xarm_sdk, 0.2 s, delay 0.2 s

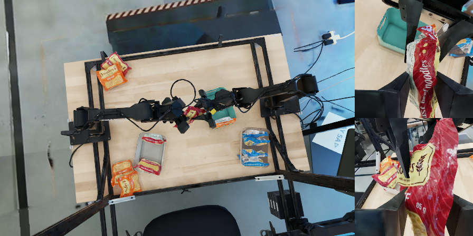R -26 -22 237, -17 91 -37, 98 11 -18, 32. L -30 9 256, -4 -66 -75, -85 -37 37, 27. Camera -209 74 1448, 15 -2 -99, -15 -99 0
right.set_servo_cartesian([-25.6, -21.6, 237.1, -154.5, -65.5, 72.9])
right.set_gripper_position(339)
left.set_servo_cartesian([-29.9, 9.1, 256.2, 153.6, -33.5, -51.2])
left.set_gripper_position(283)

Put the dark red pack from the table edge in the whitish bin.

right.set_servo_cartesian([-24.9, -21.5, 237.4, -154.3, -65.5, 72.6])
right.set_gripper_position(0)
left.set_servo_cartesian([-30.2, 8.5, 254.4, 153.7, -33.6, -51.2])
left.set_gripper_position(0)
